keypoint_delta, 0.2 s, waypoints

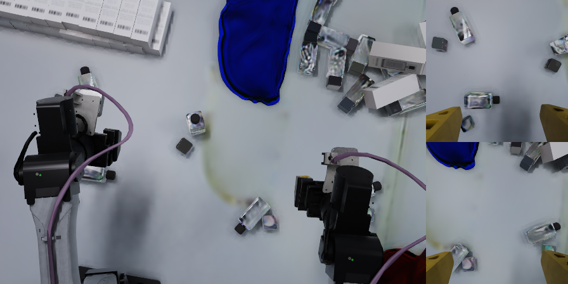R 216 998 106, 4 84 53, 100 -1 -6, 72. L -230 1003 198, 7 91 42, 99 -2 -13, 63. Camera 1259, 0 98 18, 100 0 0

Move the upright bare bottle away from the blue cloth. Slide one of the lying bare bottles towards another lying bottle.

R481513510498488511490488520 L492517522492501501500502490
